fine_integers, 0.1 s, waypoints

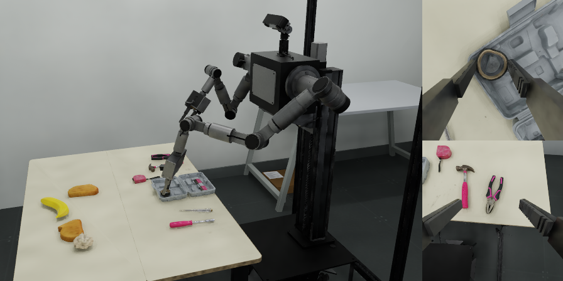R 340 -398 183, 61 4 -79, 6 -100 0, 75. L 553 49 44, 26 -17 -95, -54 -84 0, 41. Camera 939 1679 872, -32 -88 -34, -94 34 0
33985,-39811,18253,-29523,-901,-9986,7548,55275,4899,4399,28969,-8458,4525,4091

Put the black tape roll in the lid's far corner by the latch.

33913,-39818,18326,-29532,-869,-10126,7525,55275,4899,3799,29017,-8391,4538,2708
